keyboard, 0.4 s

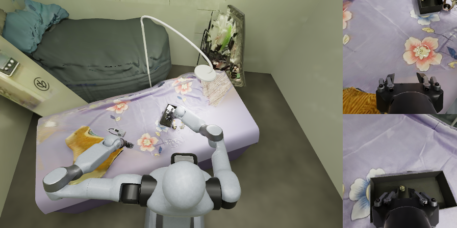R -32 1413 811, -36 85 38, 49 -17 86, 27. L -307 1322 522, 17 93 34, 89 0 -45, 61. Camera 1439, 0 86 51, 100 -1 0

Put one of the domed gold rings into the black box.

R> d25 r52 s15 k1 l2 z2
